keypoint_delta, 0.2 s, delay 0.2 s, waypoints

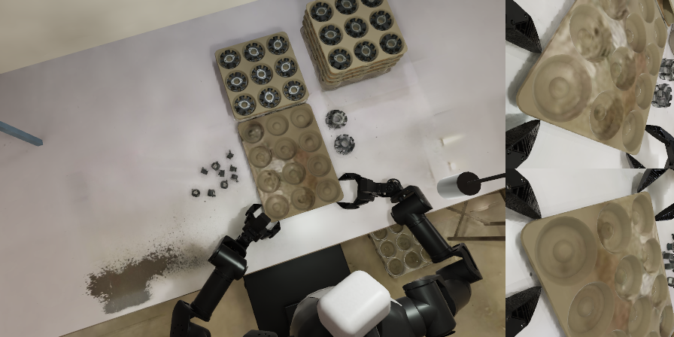R 359 1452 184, -70 71 8, 11 0 99, 92. L 77 1446 92, 50 70 52, 72 0 -69, 92. Camera 1464, 0 98 19, 100 0 0

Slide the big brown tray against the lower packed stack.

R496498506499500500498500500 L497502506500500502497500499
